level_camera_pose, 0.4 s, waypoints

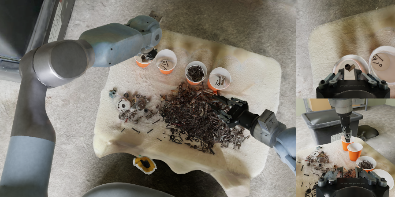R 203 1131 309, -63 54 57, 67 0 74, 30. L -15 1254 510, -1 99 14, 87 8 -48, 24. Camera 1302, 0 96 27, 100 0 0
R551783327437554557567500574030 L496814377499599514587508452024

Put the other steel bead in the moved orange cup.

L496814377499599513587508451025
